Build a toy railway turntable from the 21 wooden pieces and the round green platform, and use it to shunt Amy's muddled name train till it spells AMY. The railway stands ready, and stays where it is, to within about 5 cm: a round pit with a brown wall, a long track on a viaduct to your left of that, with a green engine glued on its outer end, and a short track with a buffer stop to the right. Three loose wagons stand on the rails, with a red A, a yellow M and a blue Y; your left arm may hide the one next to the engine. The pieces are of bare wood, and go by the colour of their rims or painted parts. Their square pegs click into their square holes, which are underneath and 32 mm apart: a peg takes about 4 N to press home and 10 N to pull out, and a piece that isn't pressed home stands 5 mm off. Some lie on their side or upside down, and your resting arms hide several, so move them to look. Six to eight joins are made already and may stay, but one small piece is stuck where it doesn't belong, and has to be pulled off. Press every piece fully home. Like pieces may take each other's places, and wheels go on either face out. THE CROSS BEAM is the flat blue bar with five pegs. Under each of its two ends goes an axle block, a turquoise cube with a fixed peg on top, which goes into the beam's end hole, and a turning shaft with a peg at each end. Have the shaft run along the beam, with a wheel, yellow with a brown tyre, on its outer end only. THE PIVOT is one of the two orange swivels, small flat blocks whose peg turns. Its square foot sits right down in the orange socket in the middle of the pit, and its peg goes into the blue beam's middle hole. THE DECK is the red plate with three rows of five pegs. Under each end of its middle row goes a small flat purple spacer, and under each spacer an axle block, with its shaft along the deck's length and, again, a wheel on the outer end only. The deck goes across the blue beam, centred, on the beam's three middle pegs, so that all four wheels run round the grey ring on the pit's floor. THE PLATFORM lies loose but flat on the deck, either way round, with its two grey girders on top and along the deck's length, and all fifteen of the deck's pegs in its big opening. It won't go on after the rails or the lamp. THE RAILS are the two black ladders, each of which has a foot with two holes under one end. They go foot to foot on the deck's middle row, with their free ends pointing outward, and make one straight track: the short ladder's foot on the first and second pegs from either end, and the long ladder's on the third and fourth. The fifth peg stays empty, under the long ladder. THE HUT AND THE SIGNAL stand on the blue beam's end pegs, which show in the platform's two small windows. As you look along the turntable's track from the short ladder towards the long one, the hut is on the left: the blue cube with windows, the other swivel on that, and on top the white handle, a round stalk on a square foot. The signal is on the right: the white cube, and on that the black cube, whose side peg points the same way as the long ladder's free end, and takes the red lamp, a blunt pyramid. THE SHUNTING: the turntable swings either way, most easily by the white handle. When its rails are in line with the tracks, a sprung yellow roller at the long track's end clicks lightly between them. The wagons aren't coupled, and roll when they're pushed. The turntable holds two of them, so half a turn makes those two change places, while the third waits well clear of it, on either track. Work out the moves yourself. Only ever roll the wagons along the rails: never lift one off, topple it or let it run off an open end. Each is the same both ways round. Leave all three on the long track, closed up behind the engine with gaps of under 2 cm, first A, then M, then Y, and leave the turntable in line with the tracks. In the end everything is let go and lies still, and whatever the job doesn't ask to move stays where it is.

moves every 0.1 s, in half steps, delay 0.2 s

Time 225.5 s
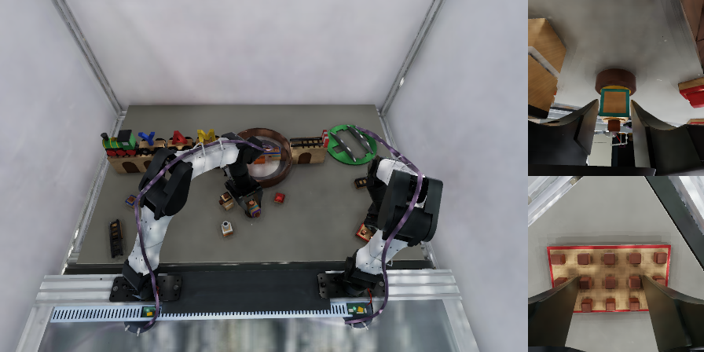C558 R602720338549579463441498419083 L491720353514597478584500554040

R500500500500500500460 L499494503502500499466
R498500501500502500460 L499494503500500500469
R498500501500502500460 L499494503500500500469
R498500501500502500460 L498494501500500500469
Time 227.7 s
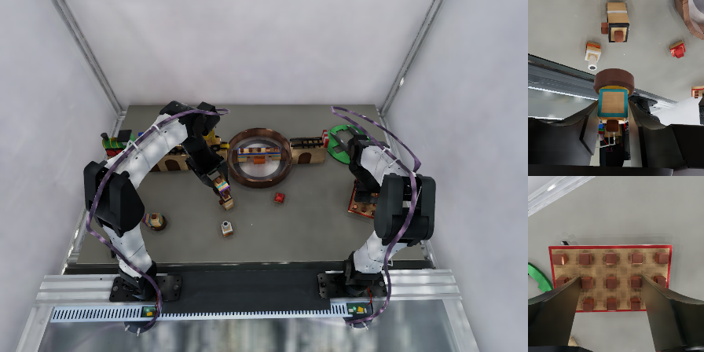C558 R589707367564577504476526406078 L462682355524597493574487566032

R366386623566446477490 L409524478489452485490
R357382612567448481490 L475566468474458485490
R348384585567452486490 L522572468473480487490
R344388563566454490490 L530554489480492489490
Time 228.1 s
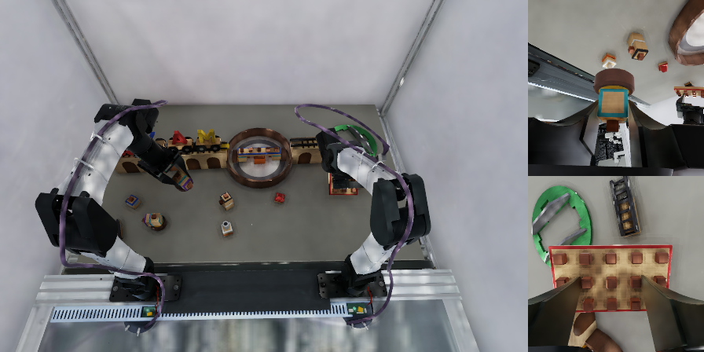C558 R567700384562566542508548412078 L441679350528596500553485584032

R338392540563458495490 L522524510493498492490
R334388524565460501490 L517518514498500492490
R336384505564462505490 L516518512496500493490
R337386488564464510490 L516518512496500493490
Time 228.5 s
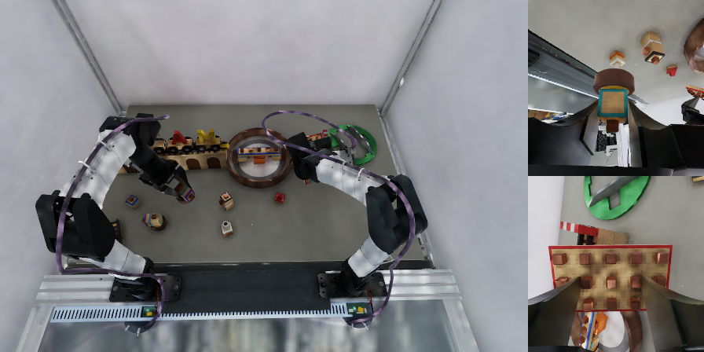C558 R540693390548552571532565431078 L442684348530595495550489586032

R343384467562466516490 L516518510496500493490
R345380454560468523490 L516518510496500493490
R353378437557470528490 L515518508496500495490
R359378422554472533490 L510516505
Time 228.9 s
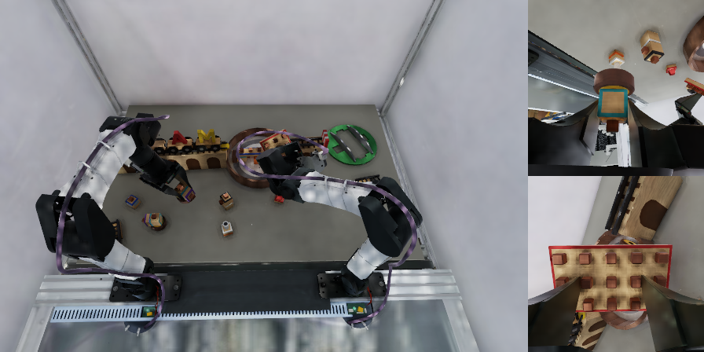C558 R513688384527536589544578456078 L443684348531595495550488586032

R370382406550472539490 L507508502
R379388395545472543490
R394398382539472544490
R402402373534472548490
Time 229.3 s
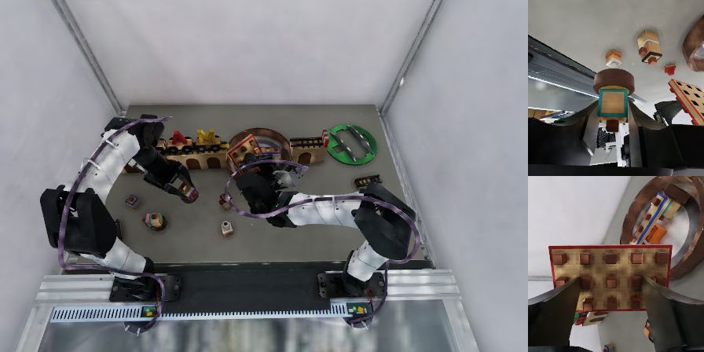C558 R490679369503519598541589481078 L445686349533594494550488586032

R411412362526472549490
R418416356520470550490
R433426372514472544490
R443438392509474537490 L499500498
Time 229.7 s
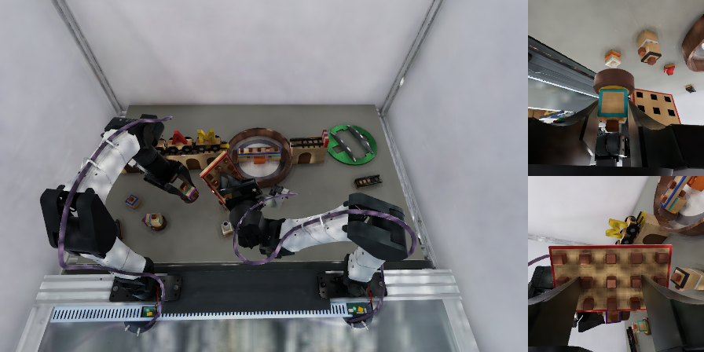C558 R474672347482506598528596499078 L445686349533594494549488586032

R468452439506484525490 L506500494498498501490
R485462471503492516490 L515498487
R498464492502498512490 L522498483
R499466496501498510490 L524494482
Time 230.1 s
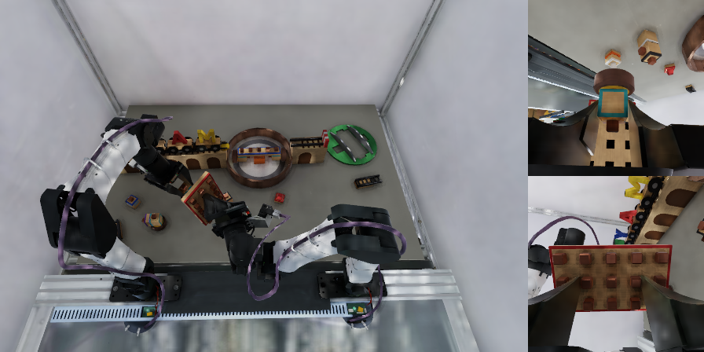C558 R467670334472501596518598504078 L445687349533594493549490586032

R497466497501496510490 L524490482
R496468495502496508490 L522488483506498500490
R496468495502496508490 L515488487506498500490
R496468495502496508490 L507490496506498500490
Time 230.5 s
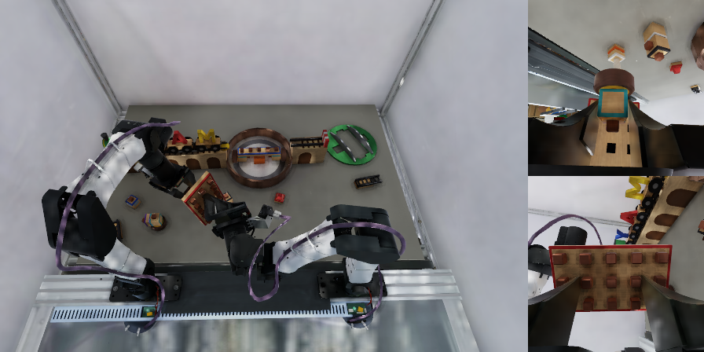C558 R467670335473501596517598504078 L449687345532594490550492586032

R496470495500496508490 L501492502506498500490
R496472495500496508490 L497494505
R497474497500498508490 L497494505
R497476497500498506490 L497494503
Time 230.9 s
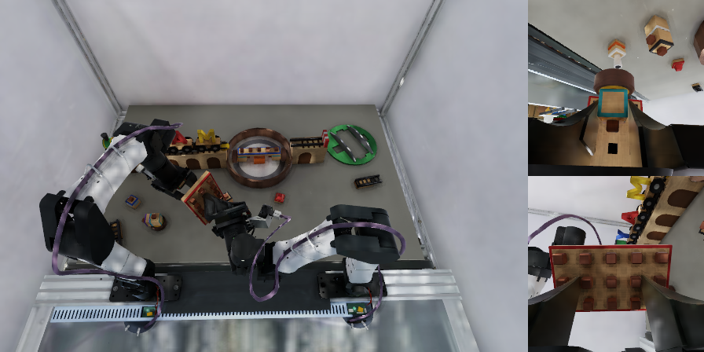C558 R467669335473500596517598505078 L451686344533594491550491586032

R494480495500498506490 L497494503
R495486497 L497496503
R493490498
R496496499
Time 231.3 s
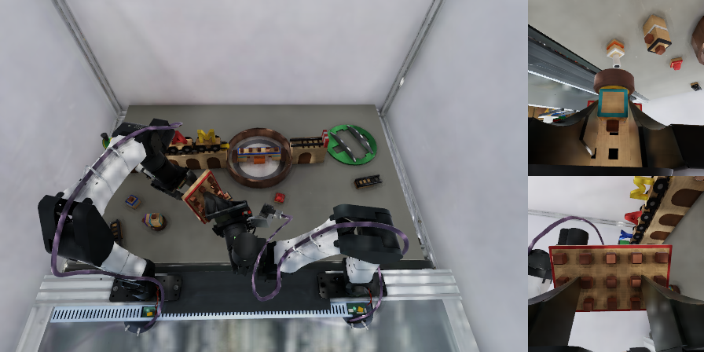C558 R467666334472499596514599505078 L451685344533594493550489586032

L498502501
L498502501
hold
hold
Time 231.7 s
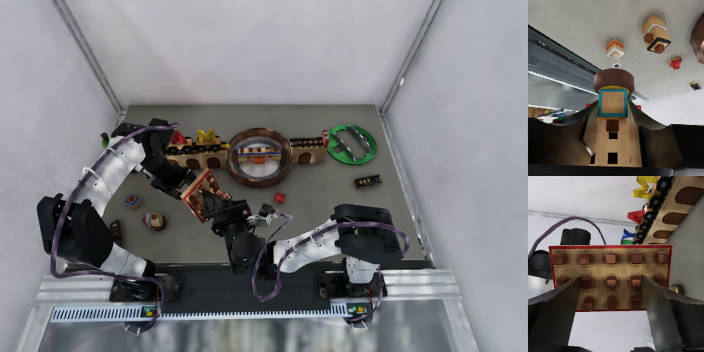C558 R467666334472499596513599505078 L451685344533594493550489586032

R497504499
hold
L504502499500502500490
L511504496
L513504496500504500490
L511502495
L508500498
L504500499
hold
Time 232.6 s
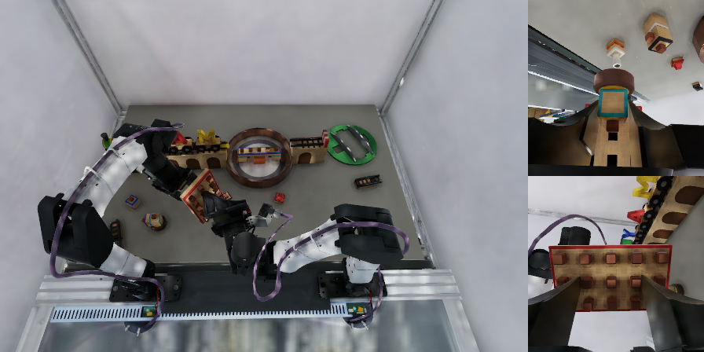C558 R467666334472499596514599505078 L452686344532594493550489586032

hold
hold
hold
hold
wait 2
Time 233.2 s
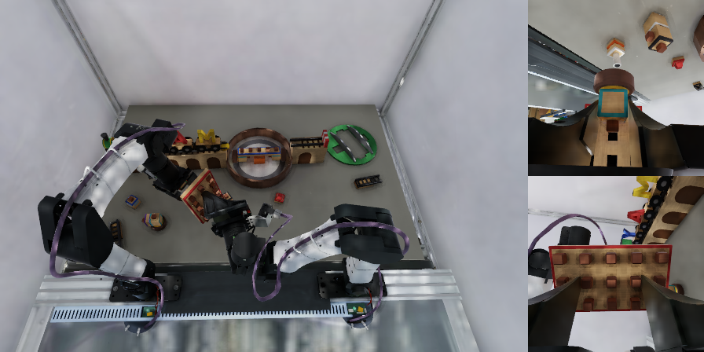C558 R467666334472499596513599505078 L452686343532594493551489585032

R500500500
L502502499
L507502496
L512502492500504500490
L515502489500506500490
L515500487500508500490
L513498488497504499490
L512496486
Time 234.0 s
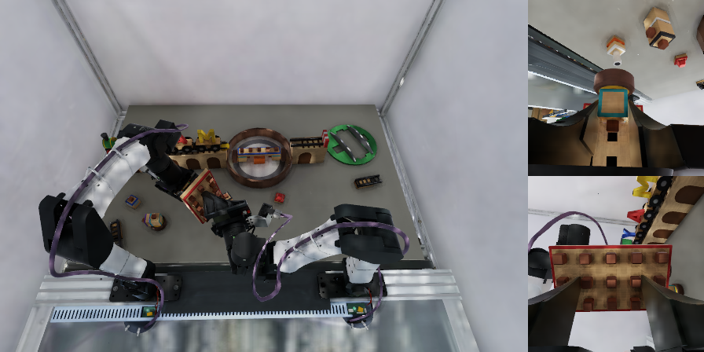C558 R467666334472499596514599505078 L454686343532594492553489584032

L512494484494502495490
L512492484494502494490
R501496502 L515490481493502490490
R501496502 L518488476490502488490
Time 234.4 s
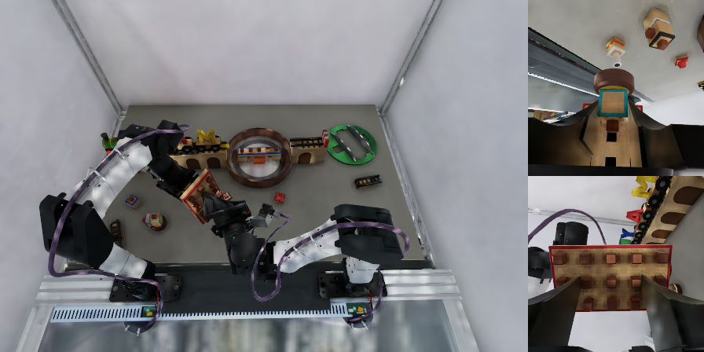C558 R467666334472500596515599505078 L454686343531595493554489584032

R501496502 L519488473490502488490
R501496502 L521486473488504487490
R501496502 L518488476491502490490
R501496502 L515492481493502492490
R501496502 L510494486496502495490
R501496502 L508496491499502496490
R500496500 L508496491
L508496491
L507496489
L507496489
L507496489
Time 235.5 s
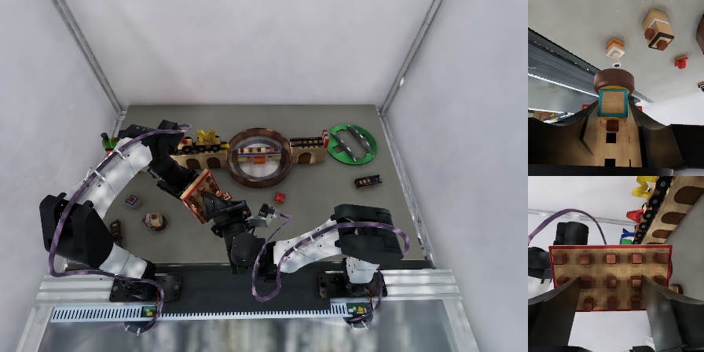C558 R467666334472499596514599505078 L454687343530595493554489584032

L507494489
L507494489
L507494489
L507494489
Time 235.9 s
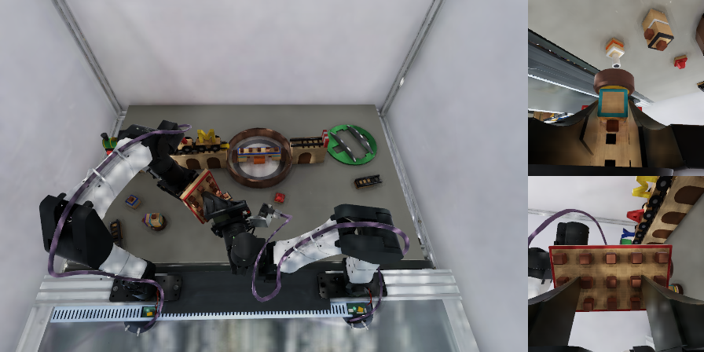C558 R467666334472499596514599505078 L454687343530595494554488583032

L505496490
L505496490
L505496490
L505496490
L505496490
L505496490
L505496490
L505496490
L506496492
L504496492
L504496492
L504496492
L504496492
L504496492
L504496492
L504496492
L504496492
L497496499497496499490
L491498505497494499490
L486498509497492499490
L483498512500490500490
L478500515500490500490
L478502517503490501490
L478502517503492503490
L481504519506492505490
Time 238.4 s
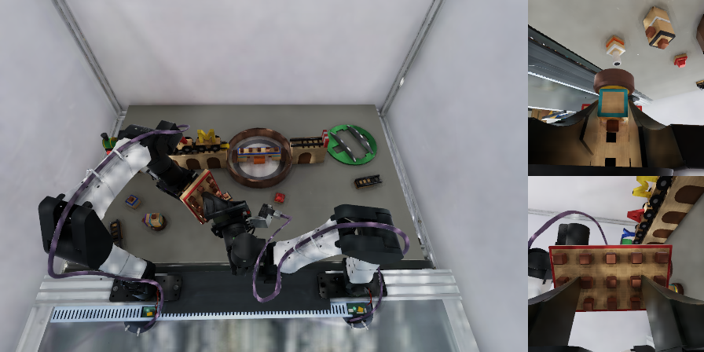C558 R467665333472499596513599505078 L454686342533594492552489585032

L480504517506494505490
L479502515506496505490
L481502512506496505490
L480500510506496505490
L481502512506498505490
L481502512504498505490
R501504502 L481504512504498505490
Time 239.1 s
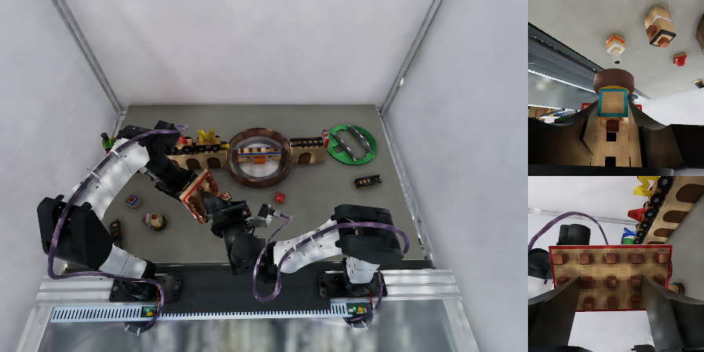C558 R467665333471499596513599505078 L454685342533594493551489585032

R501504502 L481504512504498505490
R501504502 L481504512504498505490
R501504502 L483504512504498505490
R503504503 L485504513506498505490
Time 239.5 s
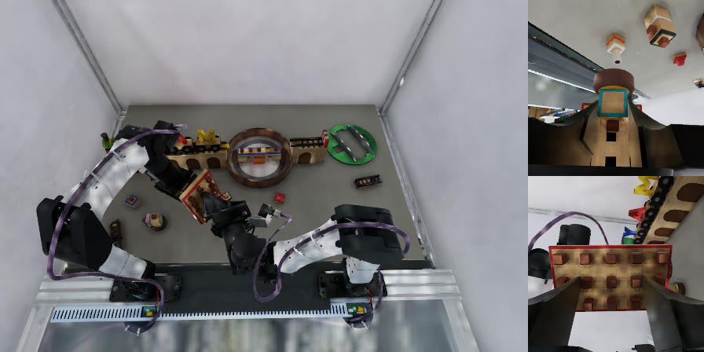C558 R466665333470499596513599505078 L453685342533594492551489585032

R505506503 L488504514506498506490
R506506505 L490504514506498506490
R506506505 L492504513506498506490
R506506505 L492504513506498506490
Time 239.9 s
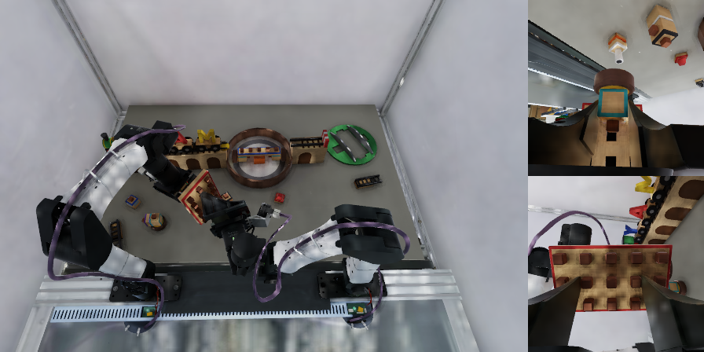C558 R466665333470499595512599505078 L453685342534594492551489585032

R505506503 L492504513506498506490
R505506503 L492504513506498506490
R505504503 L493504513506498505490
R504502501 L493504513506498505490
L495502512505498503490
L497500511
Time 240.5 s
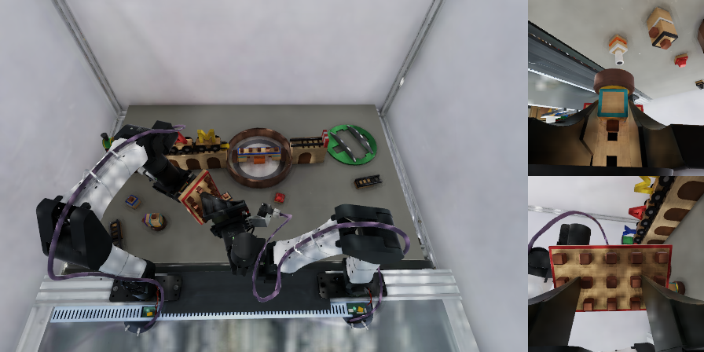C558 R466665333470499595513599505078 L452686342532594492551490585032

L500500508
L502498506
L502498506
hold
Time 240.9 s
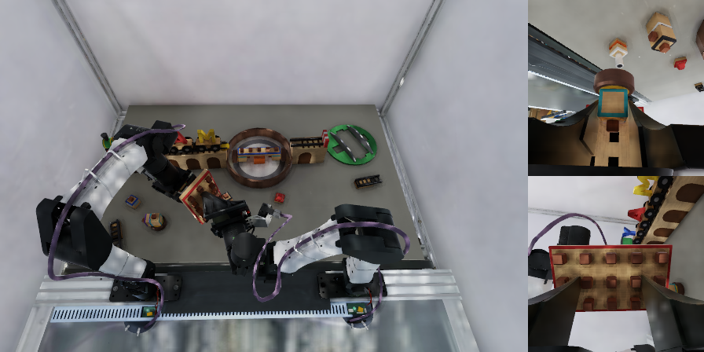C558 R466665333471499596513599505078 L452686342531595493551489585032

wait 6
L499500498
R501500502 L499498496
L499498496
L499498496
L505498494500504500490
L510498491
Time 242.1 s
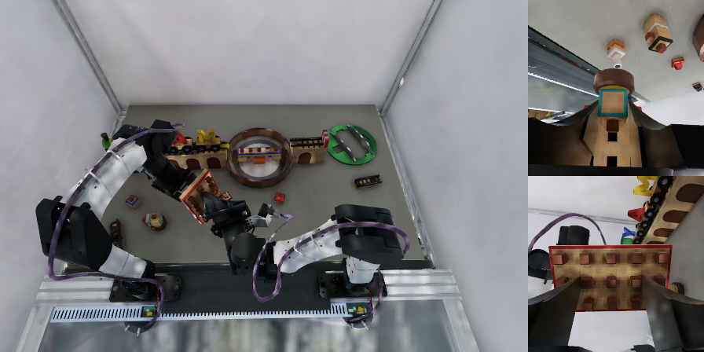C558 R466665333471499596513599505078 L452686343531595494551488585032

L514498490500508500490
L515498487500508500490
L518496484497508499490
L517496482497506497490
L514494483495504497490
L514494483494502495490
L516494478494502494490
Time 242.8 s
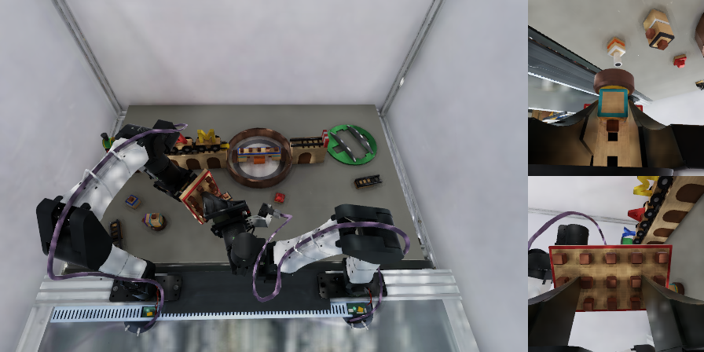C558 R466665333471499596513599505078 L453685342531595494553488584032

L518492476491504492490
L519492473491504492490
L519492473489504493490
L512496477492504496490
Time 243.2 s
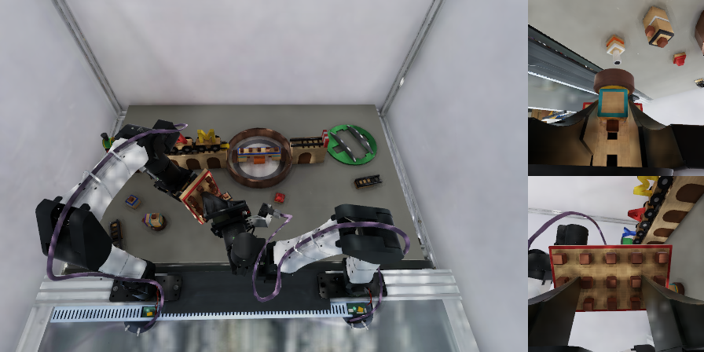C558 R467665334471499596513599505078 L454685342533594494553487584032

L509500482494502500490
L507502487496502501490
L502504493499502504490
L502504493
L502504493
L502504493
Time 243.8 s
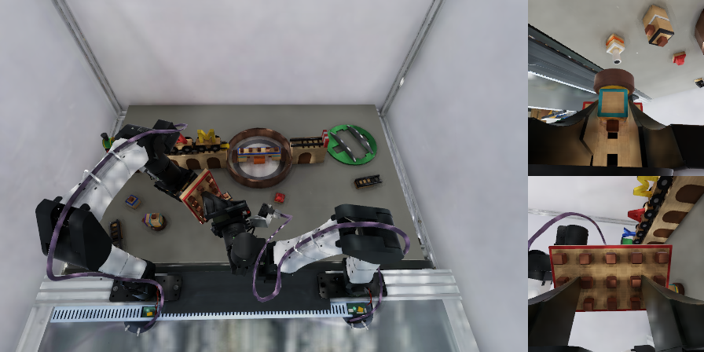C558 R467665334472499596513599505078 L454685342532594494552488584032

L504502492
L504502492
L502502493
L503500495
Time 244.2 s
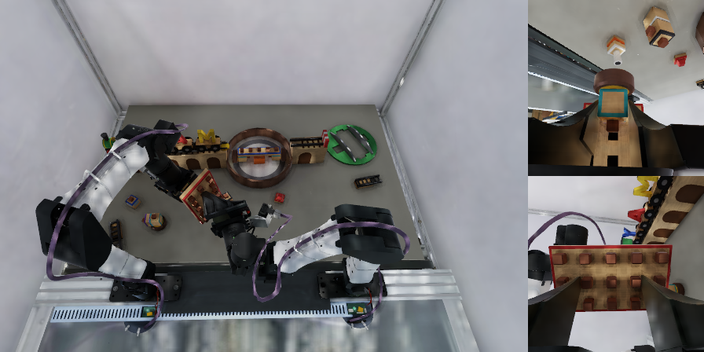C558 R467665334472499596513599505078 L453685342531595494553488584032

L503500495
L501500496
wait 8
R496498499501498502490 L511498488492506494490
R493494498499496504490 L523494480486512488490
R489492497500494506490 L527490473485512484490
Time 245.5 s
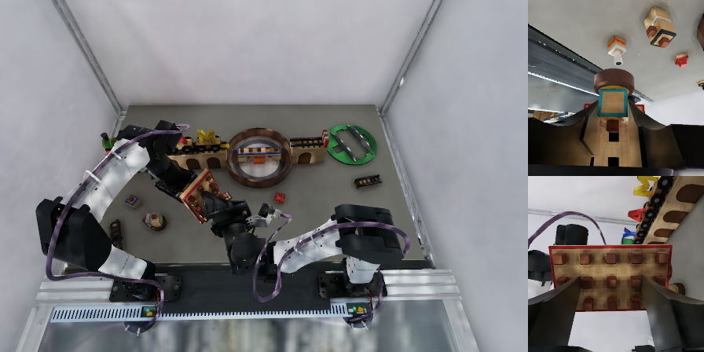C558 R467665334471499596513599505078 L454685342531595494554488584032

R487492498498492507490 L530488470482512483490
R487490498498494507490 L528486470485510484490
R487490498500494506490 L527486473485510484490
R491494499 L523490480488508487490
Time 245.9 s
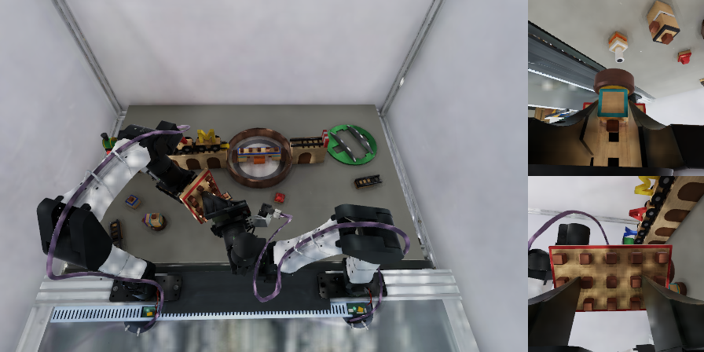C558 R466665333471499596511599504078 L454685341532594491554489583032

R494496500500496500490 L519492486491508490490
R496498499500498500490 L516494491491508492490
R497500499501500497490 L511498495494508494490
R500500500 L508500500497506497490
R502502499501502496490 L506500505499506498490
R502502499 L502502506
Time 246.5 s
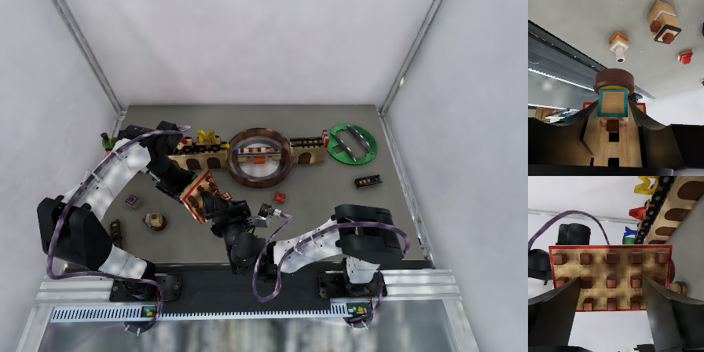C558 R466665333471499596511599504078 L454685341532594491554489583032

L502502506
R503502501 L504502505
L504502505
R503502501 L504502505
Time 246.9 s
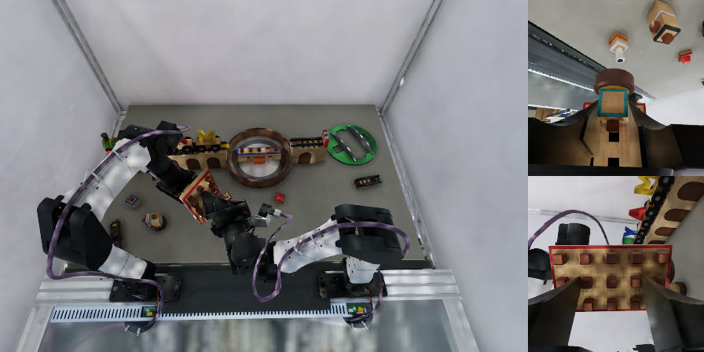C558 R466665333471499596512599505078 L454685341532594492555489583032

L504502505
L503502503
L503500503
hold
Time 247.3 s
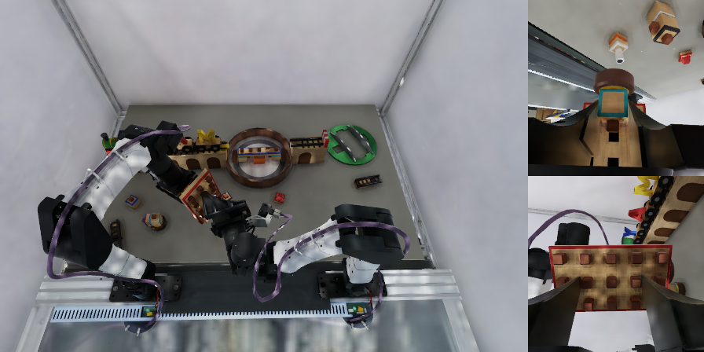C558 R466665334471499596513599505078 L455686341532594491555489583032

hold
hold
hold
hold
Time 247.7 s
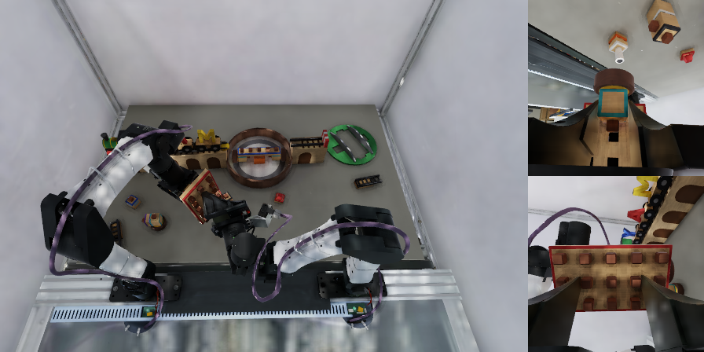C558 R467665334472499596514599505078 L455686341532594490557489581032

hold
hold
hold
R491494499499496504490 L518490478491500492490
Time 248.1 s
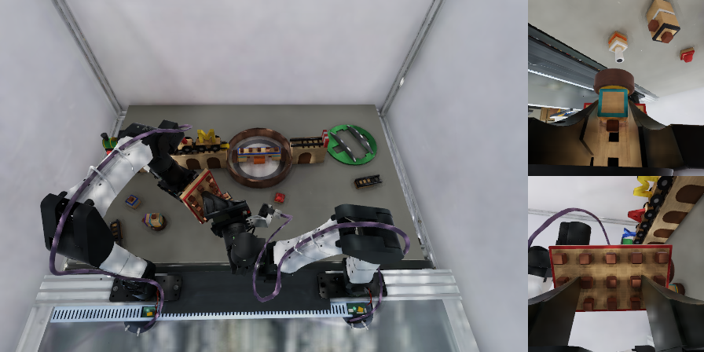C558 R467665334472499596513599505078 L455686341532594490557489581032

R483486499499490511490 L537482457485504484490
R476480497498486515490 L549472441476504478490
R467472494500482521490 L559462427470506470490
R469474493500482519490 L552464431470504472490
R469474495500482519490 L551464434472504471490
R475480495500486513490 L540472448478504477490
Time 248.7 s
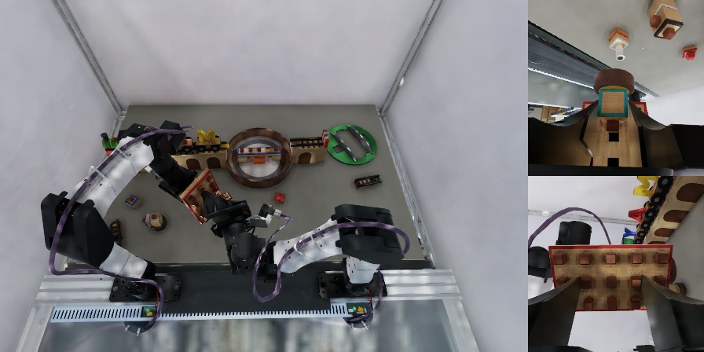C558 R467665334472499596512599504078 L456685341533594489558489581032

R480484496501490510490 L531480459482502483490
R484488497500492506490 L525484467488502487490
R487492498501494504490 L521488473490500488490
R487492498501494504490 L521488475490500488490
R489494497501494502490 L516492478493500492490
R491494499 L514494483494500494490
R493496498500496500490 L511496488497500497490
R496498499501498497490 L508498491499498498490
R497500499 L503500497500498500490
R499502498501500496490 L500502500503498501490
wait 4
L499500498500500500514
L499500498500500500509
L499498496498500501508
L494500495
R500494500 L487490493497502505500
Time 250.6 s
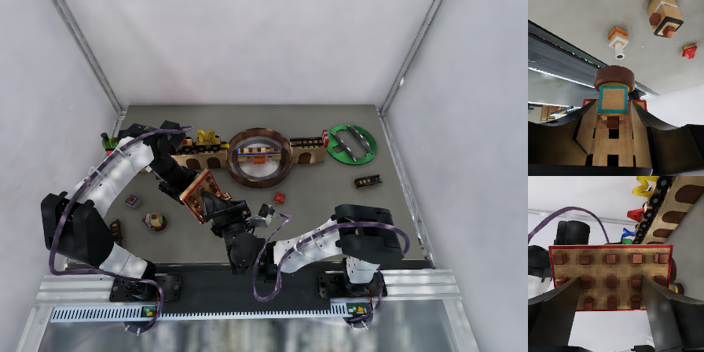C558 R467666334472500596515599505078 L457685340534593489557489581040

R500494500 L484476495495502506500
R503488501499502509490 L479464498497504505500
R508484504500504513490 L476458503499504504500
R528508481500502508490 L469470508506516506500
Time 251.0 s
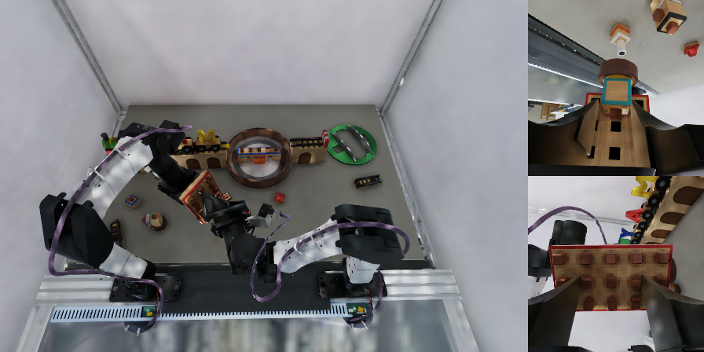C558 R467666334472500596516599505078 L456682339534593488557490581040

R547534456501500504490 L460480514511526509500
R548558479508496470490 L454506521522556516500
R536562510515494441490 L449532524529580525500
R528536583516496417490 L458538521520564523500
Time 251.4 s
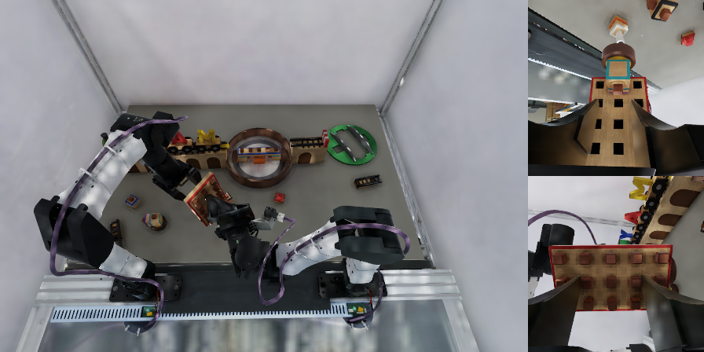C558 R471671330472500596519598506077 L454675340534594490564485576040

R528518632517498400490 L472530517512536517500
R544504654510496398490 L478518515509524514500
R549494650503494401490 L478514515510522514500
R560490632494488406490 L459528517517558522500
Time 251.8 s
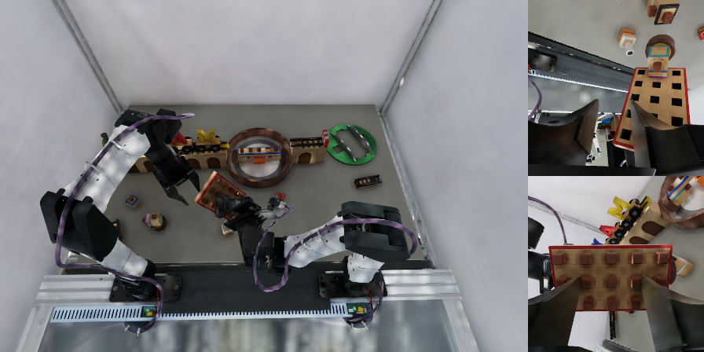C558 R479676348479504598557582509078 L451679341527596489579485560040

R575488621487488410490 L444542515522594531500
R600488605480486416490 L435554514521620535506
R617486594476486422490 L431558513516630539506
R633482570472484429490 L427558514510632539507
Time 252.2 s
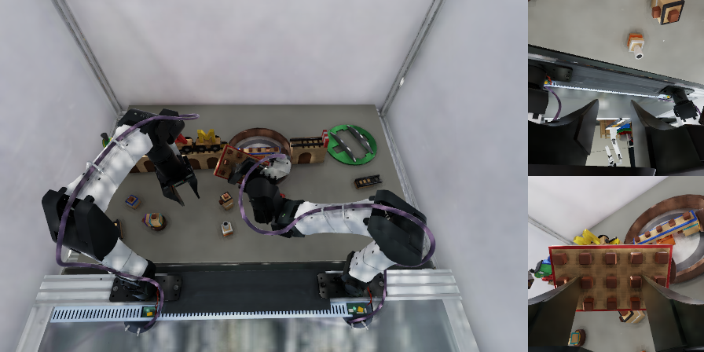C558 R493674372486517598586552503078 L447681341517598490594487533041

R642478552468484437490 L423560515502632541500
R650472525464482446490 L421562516496632541505
R655470506464482451490 L423560522492632540500
R656470477462480457490 L425558528487630540500
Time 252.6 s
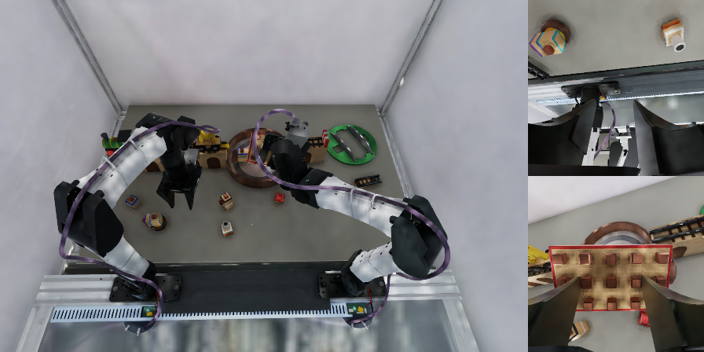C558 R517673384494536593597522497078 L440688339497599488597499475048

R654470456462478464490 L427554533483630541500
R643470428459476471490 L432554538481626539500
R635470410459474477490 L435552539476622539500
R616470387462474487490 L443546539478604536500
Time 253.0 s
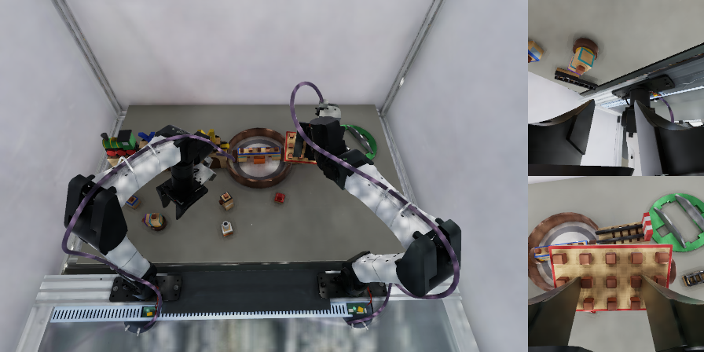C558 R545669382501554584600503496078 L433695339477596487567506426050

R605474371464474492490 L451540538480590531500
R580476366472476498490 L461532535486572528500
R562476370477480501490 L466528533489558524500
R536476401488484502490 L470530532494544521500
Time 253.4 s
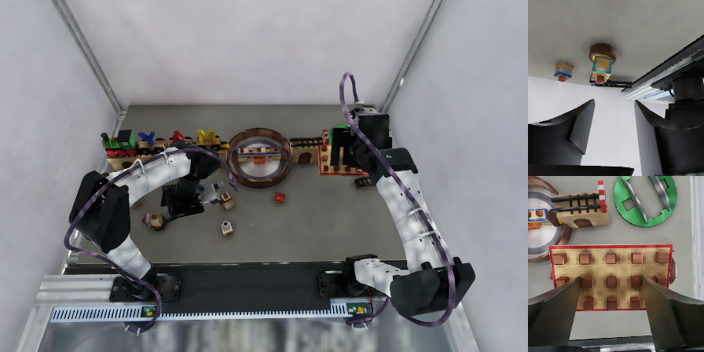C558 R567665366503568573600497499078 L427701340462592490530502405050

R520476429495488504490 L472534530495534518500
R504480467503490503490 L464540519497524516500
R498480492507492502490 L459542511497516516500
R494478506509494501490 L463532509496510514500
